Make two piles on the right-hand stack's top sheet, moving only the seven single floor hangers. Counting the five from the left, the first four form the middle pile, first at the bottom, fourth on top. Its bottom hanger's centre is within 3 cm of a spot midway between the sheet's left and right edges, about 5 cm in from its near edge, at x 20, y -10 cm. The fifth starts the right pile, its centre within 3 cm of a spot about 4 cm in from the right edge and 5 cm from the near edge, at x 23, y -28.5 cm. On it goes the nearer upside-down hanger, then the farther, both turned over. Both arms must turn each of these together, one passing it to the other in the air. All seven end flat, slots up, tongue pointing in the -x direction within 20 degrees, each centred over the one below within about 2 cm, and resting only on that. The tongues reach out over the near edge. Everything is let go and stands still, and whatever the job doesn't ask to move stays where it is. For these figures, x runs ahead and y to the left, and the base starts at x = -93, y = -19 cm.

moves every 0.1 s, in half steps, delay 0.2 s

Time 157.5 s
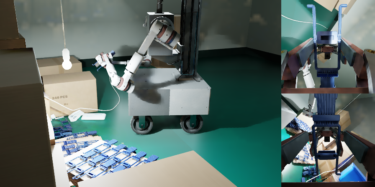C520 R427619782497482402437424516070e515645860 L419626787488529595437424515055e466618632 E495558

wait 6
R503504520e504498508
R506506556e507492528
R504506564e505490534
R501504532e503494518
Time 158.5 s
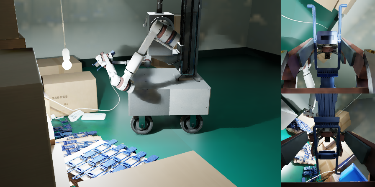C520 R427619783498482402437424515073e515644860 L419626787488529595437424515055e466618632 E495558

R498502508
hold
hold
hold
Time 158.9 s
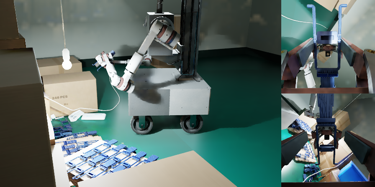C520 R428619792497482402437424515073e515643864 L419626787488529595437424515055e466618632 E495558

L488530486492498504490e504502496
L456612447469498517490e506502488
L422706387439498528490e507500478
L398768313415500531490e509500470
L438660374447500518490e505500482
L438662328439502516490e507498478
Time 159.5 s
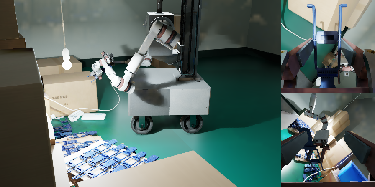C520 R428620792497482402437424515073e516643864 L407657769480556580449424541055e467619629 E495558

L418726207403508521490e509498468
L449646294436502508490e507498476
L466604293440504504490e505498480
L465616209416510503490e509498474
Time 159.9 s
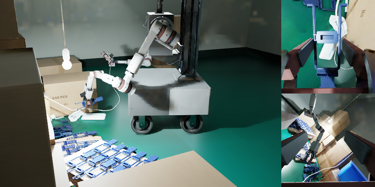C520 R428620792497482402437424516073e516643865 L392697724472587540460452578055e469618623 E495558

L478584223424506499490e509498474
L494540330454502498490e505498484
L500512440484500499490e502498492
L500502492
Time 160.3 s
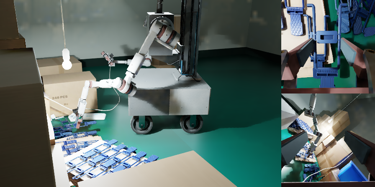C520 R428620792497482402437424516073e516643865 L386716672472596493464496593055e470618619 E495558

hold
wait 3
L506526502
L514552505
L512542504e533538527
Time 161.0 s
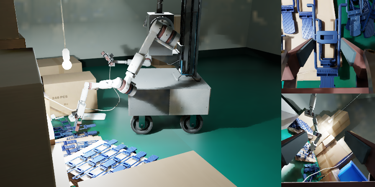C520 R428620792497482402437424516073e516643865 L386717668472596489464500593055e470618618 E495558

L506526502e535540527
L504518506
L502514502
L500508500e523524519
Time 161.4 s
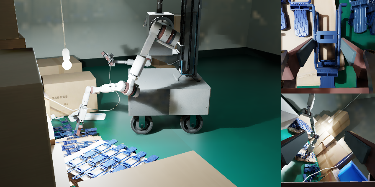C520 R428620792497482402437424516073e516643865 L388726669472595489465500594055e475624624 E495558

L500504500e529530523
L506506504502500500521
L502502502502500500521
L502500500500500500517
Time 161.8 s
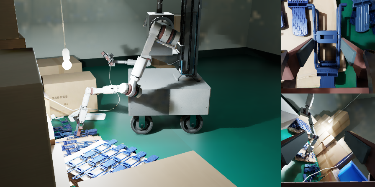C520 R428620792497482402437424516073e516643865 L388727669472595489465500594057e479628627 E495558

L500500500500500500505e515514515
L500498500e517516517
L500492500
L500462500
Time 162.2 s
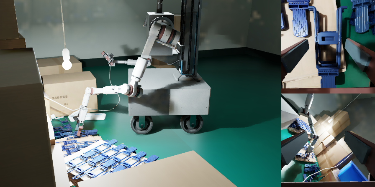C520 R428620792497482402437424516073e516643865 L387727669472595489465500594074e480629628 E495558

L500432500
L498424498
L496422498
L496456500
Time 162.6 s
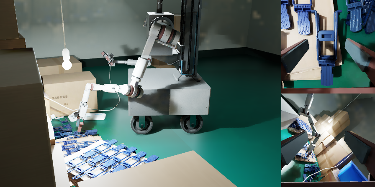C520 R428620792497482402437424516073e516643865 L389720670473596490465500594074e481629627 E495558

L496488498e506506506
L500498498e508508508
hold
hold
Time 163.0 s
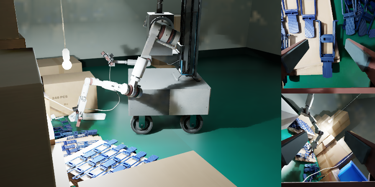C520 R428620792497482402437424516073e516643865 L388710669472595490465500594074e480628624 E495558

hold
hold
hold
hold
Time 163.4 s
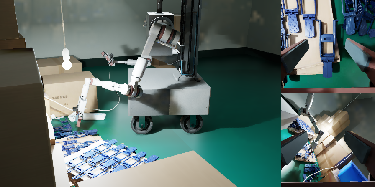C520 R428620792497482402437424516073e516643865 L388710669472595490465500594074e480629625 E495558

hold
hold
hold
hold
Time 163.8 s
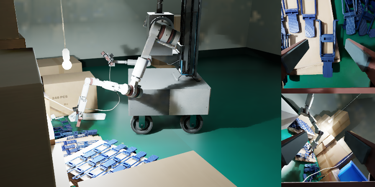C520 R428620792497482402437424516073e516643865 L388710669472595490465500594074e481629625 E495558

hold
hold
hold
hold
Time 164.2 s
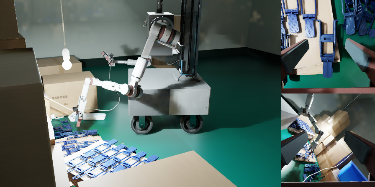C520 R428620792497482402437424516073e516643865 L388710669472595490465500594074e481629625 E495558

hold
hold
hold
hold
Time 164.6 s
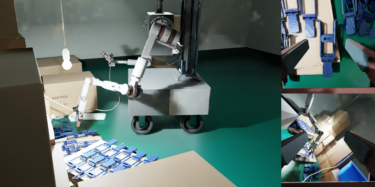C520 R428620792497482402437424516073e516643865 L388710669472595490465500594074e481629625 E495558

done
